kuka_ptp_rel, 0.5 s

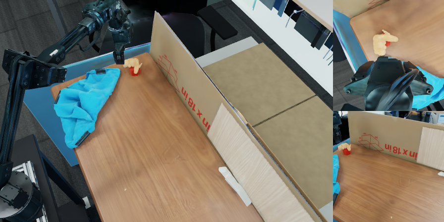R joints 38 43 -38 0 83 58, 363 282 100, -1 -1 -100, -36 -93 1, 50. Camera 216 -312 704, 24 49 -84, 89 -45 0

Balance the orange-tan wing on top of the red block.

PTP_REL {A1 0.08, A2 -6.10, A3 7.85, A4 0.01, A5 -1.89, A6 0.08}
GRIP(50.6)
